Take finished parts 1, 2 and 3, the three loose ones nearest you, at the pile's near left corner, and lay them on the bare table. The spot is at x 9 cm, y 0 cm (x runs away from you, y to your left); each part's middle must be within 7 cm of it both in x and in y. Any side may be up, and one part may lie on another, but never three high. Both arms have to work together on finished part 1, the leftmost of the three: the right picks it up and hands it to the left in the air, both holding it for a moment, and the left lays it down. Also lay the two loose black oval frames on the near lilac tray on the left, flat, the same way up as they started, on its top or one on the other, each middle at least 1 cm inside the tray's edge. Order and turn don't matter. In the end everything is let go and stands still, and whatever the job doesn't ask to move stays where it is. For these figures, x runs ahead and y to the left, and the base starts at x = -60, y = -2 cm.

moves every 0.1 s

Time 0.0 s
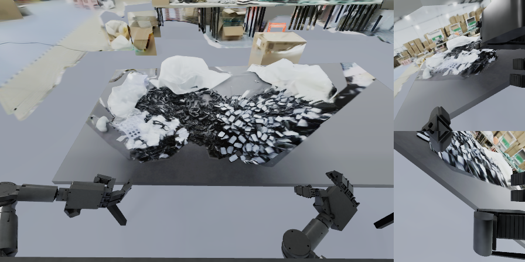C544 R615667341485569571401494485124e607633238 L405672351468545583595509531129e388628261 E500545

R500494500500500500461 L500494500500500500460
R502486501501500500461 L499486502500500500460
R502487501501500500511 L498487502501500500508
R502487501500500500477 L498486502501500500474
R502485501500500500476 L498484502500500500474
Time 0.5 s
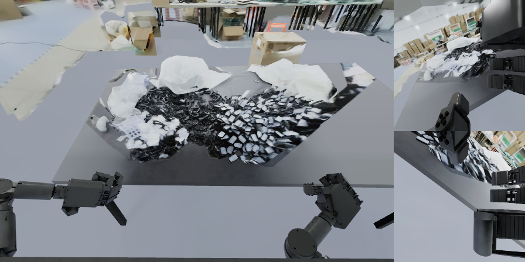C544 R615662341485569571401493486054e608633237 L405667350468545583595509531053e388628261 E500545

R502484501501500500509 L499484502500500500511
R501484501 L499484502
R501487501 L498486502
R502487502 L498486502
R502485502 L498485502
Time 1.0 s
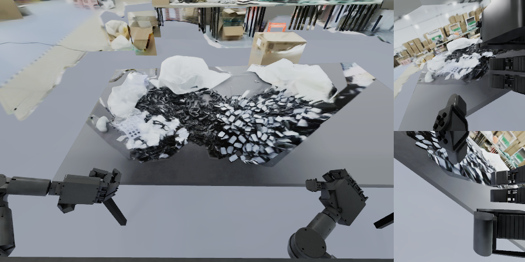C544 R615655341485569571401493486057e609633235 L405660350469546583595509531057e388628262 E500545

R501484501 L498484502
R502490501 L499490502e492499498
R502496501 L499495502e492499497
R501498501 L498497502
R501498501 L498498502
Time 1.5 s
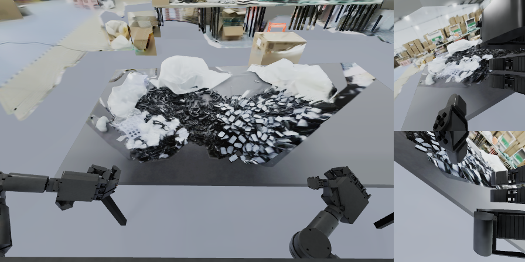C544 R615652341485569571401494485057e610633235 L406657351469545584595508531057e386627262 E500545

R502498501 L498498502
R502498501 L498498501
L499499501
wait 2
B505500497
B510500495
B515501494
B518501493
B519501493
B519501493
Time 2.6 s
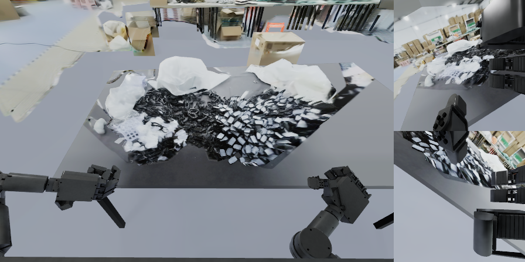C544 R615654340485569571401494485057e611635233 L406659348469545583595508531057e387629259 E500545

B520501493
B520501493
B520501493
B520501492
B519501492
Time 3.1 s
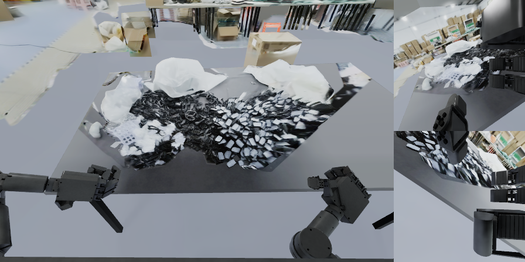C544 R616652341485569571401494486057e610632234 L406656351469545584595508530057e387627262 E500545

B519501493
B519501493
B519501493
B519501493
B519501492
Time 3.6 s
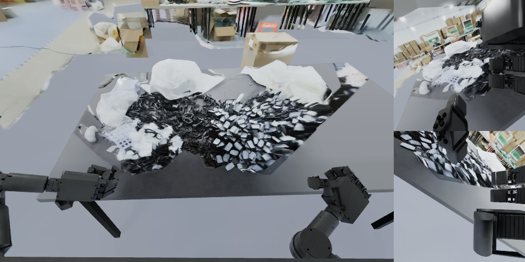C544 R617649340485569571401494486057e612629233 L408653350469545584595508530057e388624261 E500545

B519501492
B520501492
B520501493
B520501493
B520500493
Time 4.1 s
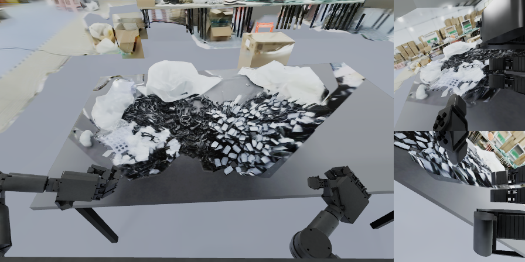C545 R612652339485569571401494486057e606633233 L402657350469545584595508530057e383627261 E500545

B519500493
B519500492
B519500492
B519500492
B519500493
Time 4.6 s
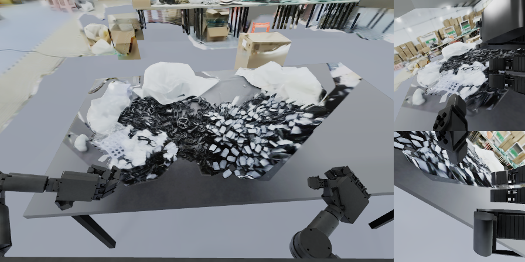C545 R615652340485569571401494485057e610632234 L406656349469545584595508531057e386627261 E500545

B520500493
B520500493
B520500493
B520500492
B519499492
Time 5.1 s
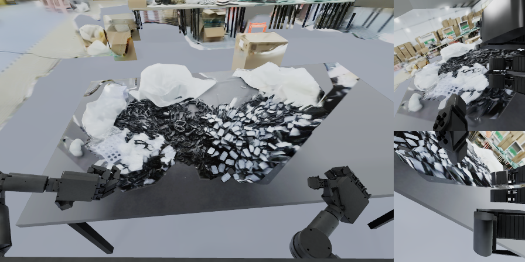C545 R616655339485569571401494485057e612636233 L407660347469545583595508531057e388630259 E500545

B519499492
B519499493
B519500493
B520500493
B520500493
